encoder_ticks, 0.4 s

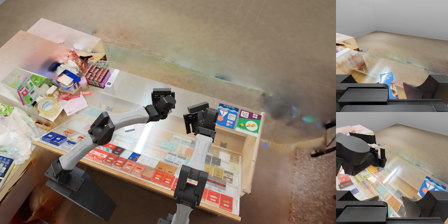R joints 6 109 85 -19 -31 -25, 483 -179 134, 56 58 -59, 71 -71 -1, 72. L joints -34 152 128 -11 -52 -31, 597 39 56, 87 36 -35, 39 -92 4, 73. Camera -100 -317 1223, 47 22 -86, 42 -91 0
2119,3290,3018,1828,1698,1766,72,1658,3772,3509,1920,1461,1696,73

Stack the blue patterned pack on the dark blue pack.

2119,3290,3018,1828,1698,1766,71,1658,3805,3513,1912,1458,1687,72
